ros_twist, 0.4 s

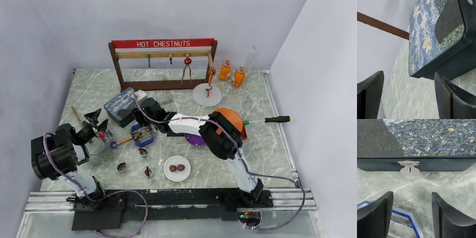R 379 161 67, 60 61 -52, 70 -71 -1, 40. L 348 321 117, 78 -62 -8, -37 -36 -86, 56. Camera -175 17 953, 52 -4 -85, -2 -100 3

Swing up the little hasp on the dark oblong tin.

right_twist: {linear: {x: 0.000, y: 0.000, z: 0.000}, angular: {x: 0.01, y: 0.00, z: 0.00}}
right_gripper: {position: 0.040}
left_twist: {linear: {x: 0.000, y: -0.001, z: 0.000}, angular: {x: -0.01, y: 0.00, z: -0.01}}
left_gripper: {position: 0.056}
